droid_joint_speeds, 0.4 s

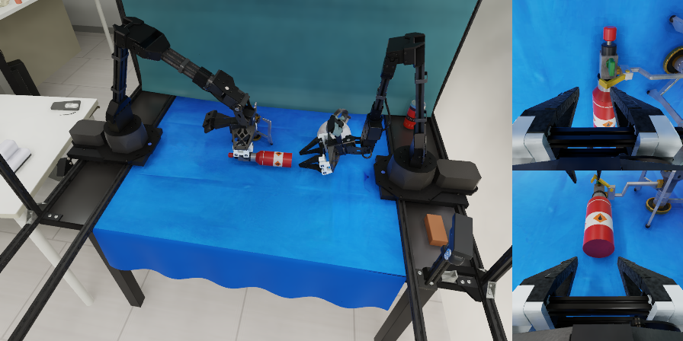R joints -11 16 73 -13 -69 -1, 16 -135 41, -5 93 -36, 100 5 0, 55. L joints -7 21 9 9 61 167, -16 46 73, 14 -2 -99, 99 4 14, 41. Camera -819 -128 792, 70 13 -70, 17 -99 -1

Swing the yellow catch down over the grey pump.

[0.00, 0.00, 0.00, 0.00, 0.00, 0.00, 0.00, -0.01, 0.05, 0.03, 0.01, -0.07, -0.02, 0.28]
